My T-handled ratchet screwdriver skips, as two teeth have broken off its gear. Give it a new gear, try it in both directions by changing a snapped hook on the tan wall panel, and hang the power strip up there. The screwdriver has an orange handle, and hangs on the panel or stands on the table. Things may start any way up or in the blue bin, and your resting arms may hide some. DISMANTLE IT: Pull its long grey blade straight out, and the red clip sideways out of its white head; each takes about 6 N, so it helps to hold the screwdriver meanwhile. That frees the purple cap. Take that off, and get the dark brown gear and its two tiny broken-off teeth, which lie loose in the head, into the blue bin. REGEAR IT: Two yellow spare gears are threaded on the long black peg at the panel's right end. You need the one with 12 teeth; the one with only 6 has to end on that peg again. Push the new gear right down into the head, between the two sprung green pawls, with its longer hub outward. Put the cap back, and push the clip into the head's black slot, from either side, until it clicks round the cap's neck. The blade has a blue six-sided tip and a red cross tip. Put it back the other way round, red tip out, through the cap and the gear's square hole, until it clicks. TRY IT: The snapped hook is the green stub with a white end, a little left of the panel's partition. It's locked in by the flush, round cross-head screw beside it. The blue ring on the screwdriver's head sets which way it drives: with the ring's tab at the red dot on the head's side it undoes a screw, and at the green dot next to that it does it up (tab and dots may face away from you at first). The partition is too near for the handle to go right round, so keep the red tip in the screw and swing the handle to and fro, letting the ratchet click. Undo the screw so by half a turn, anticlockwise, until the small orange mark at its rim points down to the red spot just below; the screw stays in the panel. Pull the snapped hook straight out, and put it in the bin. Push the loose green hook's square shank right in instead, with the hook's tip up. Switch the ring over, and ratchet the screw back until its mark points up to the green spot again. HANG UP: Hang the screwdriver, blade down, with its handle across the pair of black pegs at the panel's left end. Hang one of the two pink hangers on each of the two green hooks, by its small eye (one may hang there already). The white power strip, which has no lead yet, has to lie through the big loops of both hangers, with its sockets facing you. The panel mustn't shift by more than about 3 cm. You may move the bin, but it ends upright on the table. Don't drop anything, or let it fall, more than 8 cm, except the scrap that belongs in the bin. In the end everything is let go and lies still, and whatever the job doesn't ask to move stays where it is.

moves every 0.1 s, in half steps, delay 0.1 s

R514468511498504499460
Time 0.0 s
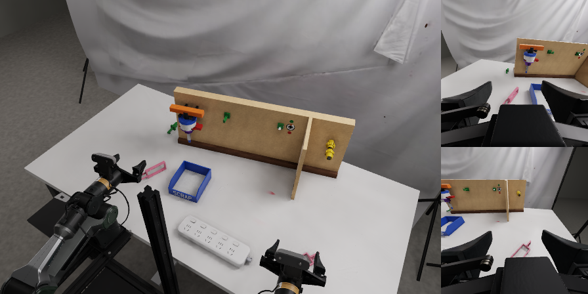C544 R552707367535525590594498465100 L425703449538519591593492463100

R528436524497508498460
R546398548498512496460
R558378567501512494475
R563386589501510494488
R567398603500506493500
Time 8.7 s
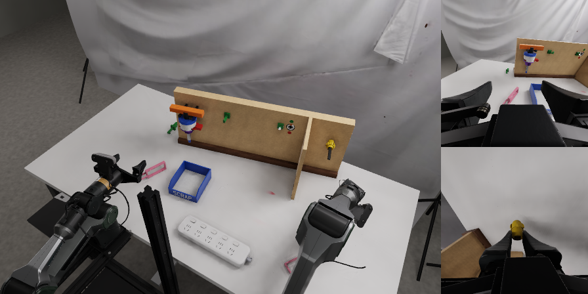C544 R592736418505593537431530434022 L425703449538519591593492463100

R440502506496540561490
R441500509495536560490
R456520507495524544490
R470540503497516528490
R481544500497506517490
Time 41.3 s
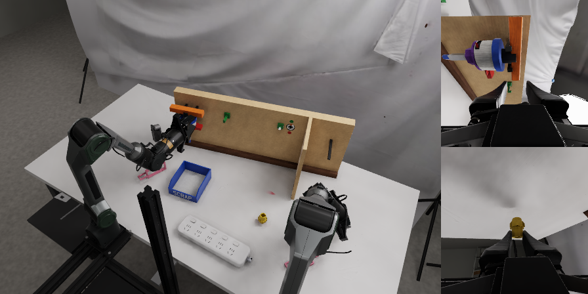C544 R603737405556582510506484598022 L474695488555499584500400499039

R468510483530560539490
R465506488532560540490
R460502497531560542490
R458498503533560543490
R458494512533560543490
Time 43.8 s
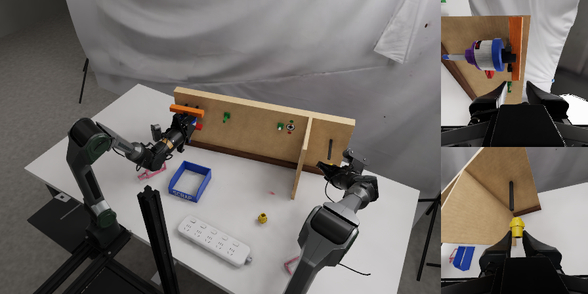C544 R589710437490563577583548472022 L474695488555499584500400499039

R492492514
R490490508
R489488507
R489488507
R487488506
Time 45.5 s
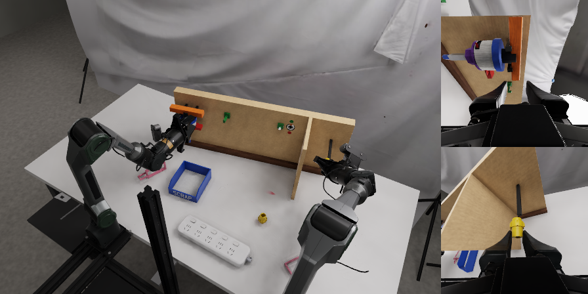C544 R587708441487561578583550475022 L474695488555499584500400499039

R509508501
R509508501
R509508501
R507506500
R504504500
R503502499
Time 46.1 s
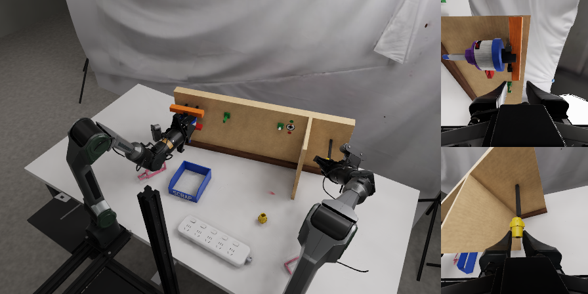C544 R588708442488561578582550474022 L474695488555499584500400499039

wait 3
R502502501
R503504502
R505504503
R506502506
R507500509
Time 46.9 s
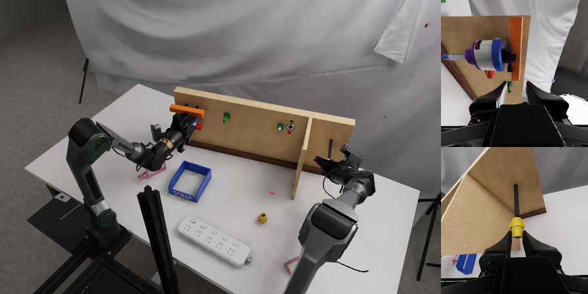C544 R588709442488561578582550473022 L474695488555499584500400499039

R504498512
R503498514
R503498514
R501500510
R499500506
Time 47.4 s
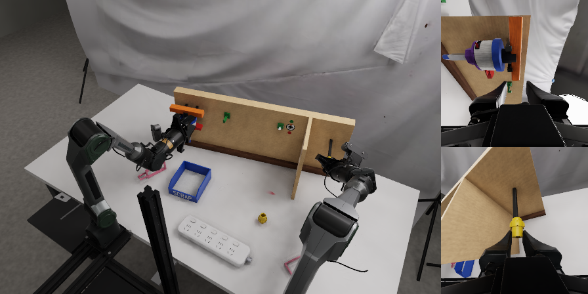C544 R590709445489561578582550473022 L474695488555499584500400499039

R496500502
hold
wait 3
R500498512
R503498525
R505498531
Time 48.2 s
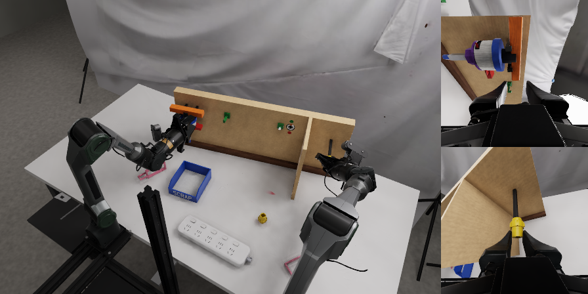C544 R590709447489561578583549473022 L474695488555499584500400499039

R504496528
R503496523
R502498513
R501498510
R500498512
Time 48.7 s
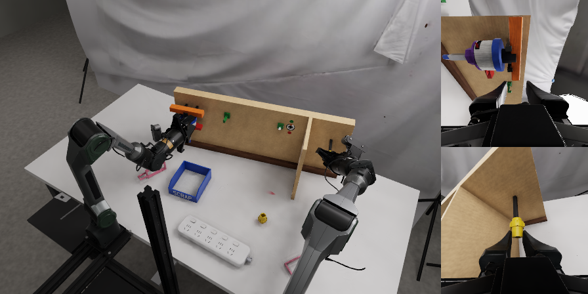C544 R592709451490561578583549472022 L474695488555499584500400499039

R501496514
R500496516
R500498512
R499498506
hold
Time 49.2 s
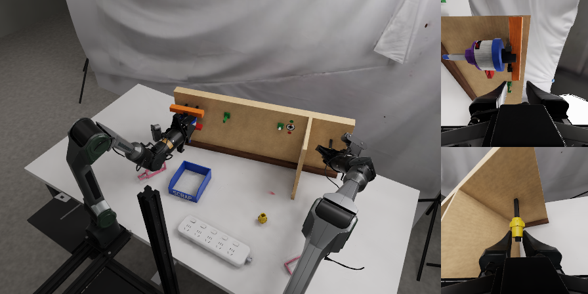C544 R592709454489562578583549473022 L474695488555499584500400499039

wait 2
R498498499
hold
R498498499502498501519
R500498500502500501519
R500498500503500499515
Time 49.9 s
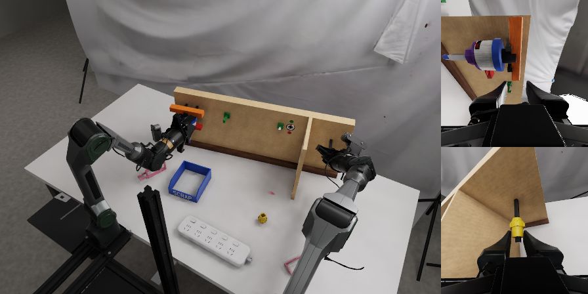C544 R592709454489562578583549473039 L474695488555499584500400499039

hold
hold
hold
hold
L510500518
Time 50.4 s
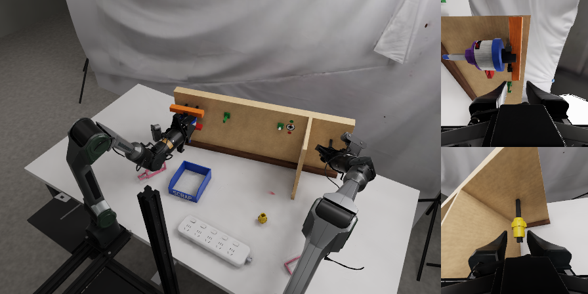C544 R591709454488561578583550474040 L474695488555499584500400499039

L522500534
L533500546497500501500
L537500548
L537500550
L536500549
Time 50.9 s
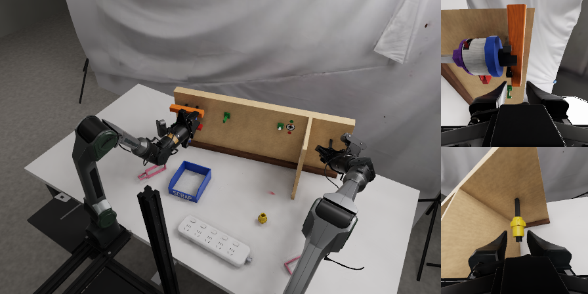C544 R592709454488561578583550474040 L479695496555500584501400500039

L526500534
L515500518
L508500507
L504500505
L504498505
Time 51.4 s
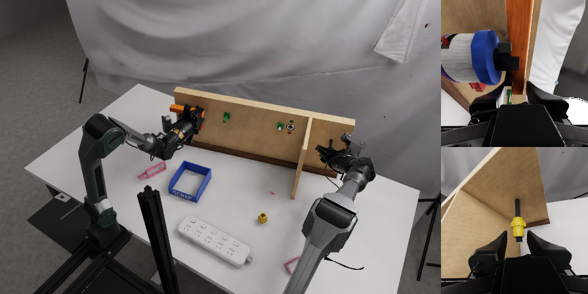C544 R592709454488561579583550474040 L482696500555501584501400500039

L504498505
L503498502
hold
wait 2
L500500500499500502461
L500500500499500502461
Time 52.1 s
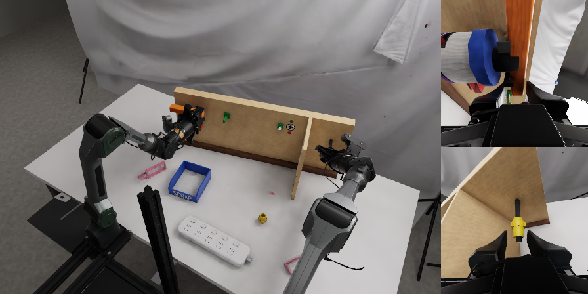C544 R592709454488561579583550474040 L482696500555501584501400500024

L500498500500500500476
L498502499499498502479
L498502499499498502479
L497502501499498502479
hold
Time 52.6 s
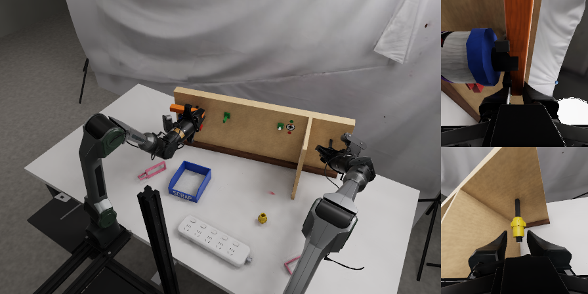C544 R592709454488561579583550474040 L482695500555501584501400500022

hold
hold
hold
L498490499
L498478499
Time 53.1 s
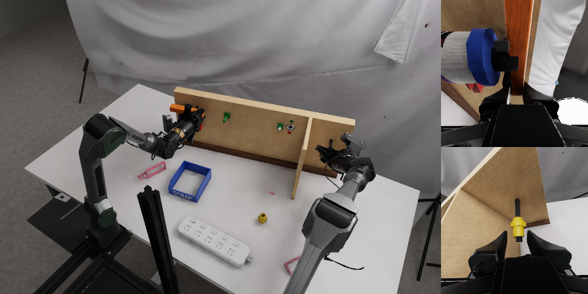C544 R592709454488561579583550474040 L482695500554501584502400501022

L500480500
L500482500
L502482501507502497490
L502480501507502497490
L503480499508502495490
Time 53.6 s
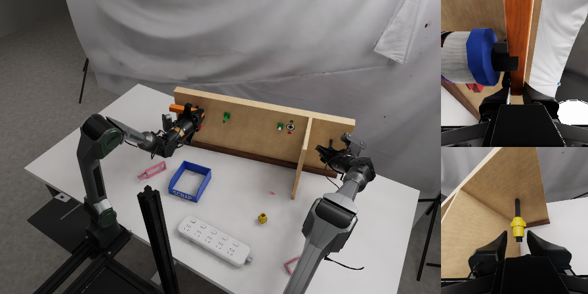C544 R592709454488561579583550474040 L482695500554504584503400503022

L503482499507502497490
L503482499507502497490
L503482499507500497490
L503484499507500497490
L500484500507500497490
L499486502
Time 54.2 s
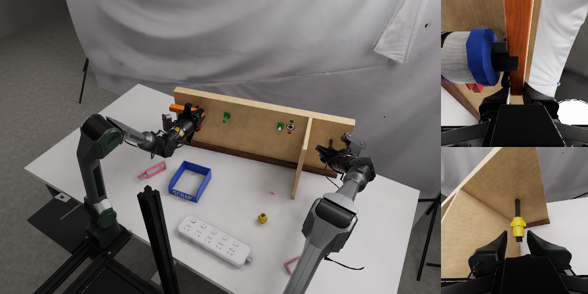C544 R592709454488561579583550474040 L482695500554503584502400502022

L500490500
L502494501
L500496500
hold
hold
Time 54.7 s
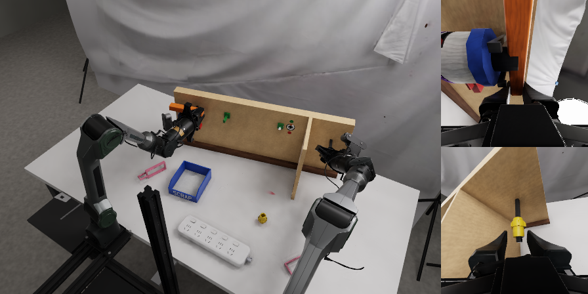C544 R592709454488561579583550474040 L482694500554501584501400501022

R502486478 L496500484
R505470456 L491500469
R498464438498502499500 L486502457
R489464428498504496500 L483506450
R460490415495510490494 L483506450
R438514402491514483494 L480508451
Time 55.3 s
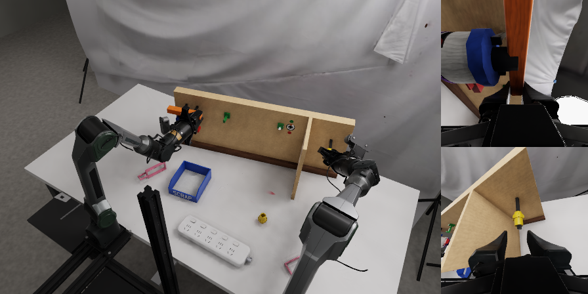C544 R589703442492562578583548471037 L480693492555500584501400500022

R418528404494520471500 L486506468
R402530415497520463500 L490506485
R389508440509516454500 L483508462502500508490
R382486460521512450500 L475508433507502516490
R400466473528506456500 L470508421521506536490
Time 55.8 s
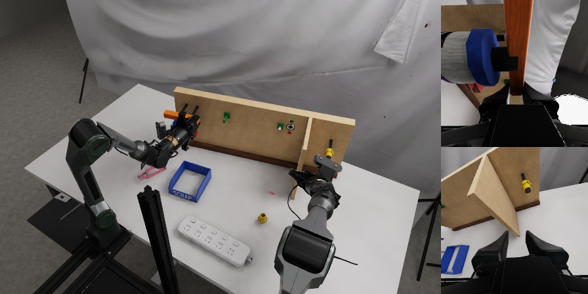C544 R566706426516560579589526462034 L477693484556500583504400498022

R428460485531500472500 L479506450518504529490
R422444486541492478500 L479508457525506540490
R401430494552480482500 L482512456532508547490
R383420497560472482500 L481516449539512559490
R381416512560466489500 L491516453545514562490
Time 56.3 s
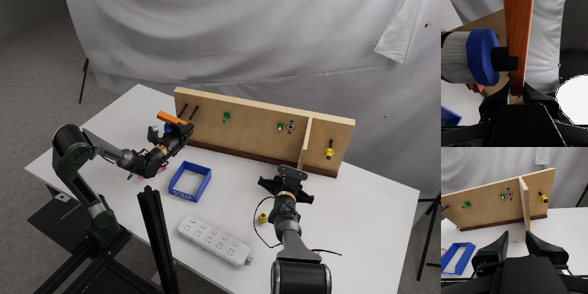C544 R546696422519532593595519474034 L473692474560500580531408477022

R381416524560462494500 L498514457546516563490
R392430529549462499500 L508516463549516562490
R406452528538462502500 L515516467549514562490
R438478519521474501500 L521518473550514560490
R465492512510486499500 L523518477550514560490
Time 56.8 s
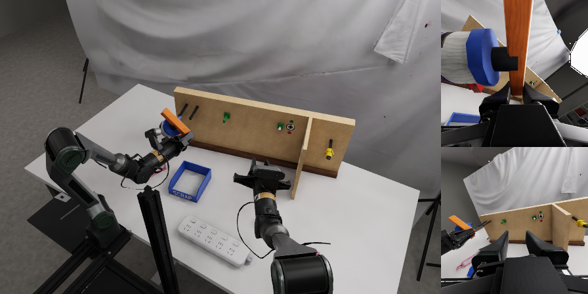C544 R527683427497500600598521503034 L474692467568501573559440446022

R484498507503494499500 L528520480551514559490
R491500507 L532524482551514559490
R491502507 L535524484552514557490
R491502507 L538520483553516555490
R494500506 L538520483554516553490
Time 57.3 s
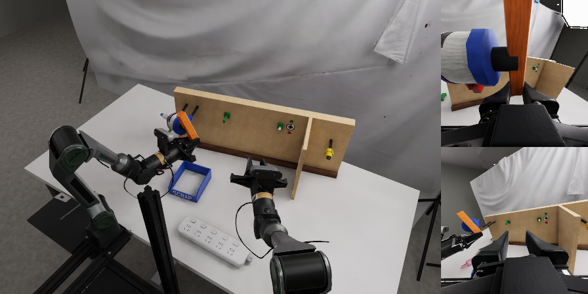C544 R526683427495500600598521505034 L481693464575503566566490425022

R495498504 L536520482555516552490
R498496503 L536522482556516550490
L535522484557516548490
L537522485559516545490
L537522485558518544490
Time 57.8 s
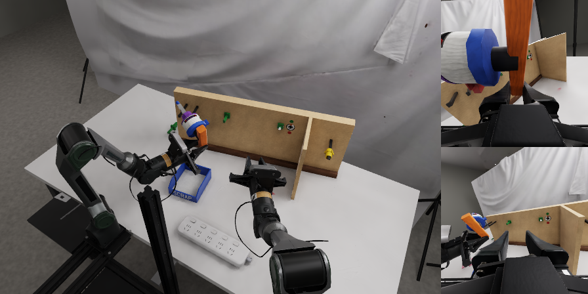C544 R525683428494499600598521506034 L488696460581505558550543425022

L539522486559518542490
L539522489559516542490
L542522492557516541490
L543522495558516539490
L546526497558516539490
